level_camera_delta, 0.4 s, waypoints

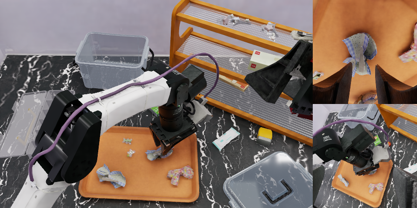R 204 373 376, -42 21 88, 82 49 28, 92. L 20 688 437, 10 99 4, 51 -1 -86, 30. Camera 734, 0 76 65, 100 0 0

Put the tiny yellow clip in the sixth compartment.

R500499500500500500500 L451442506504469497501
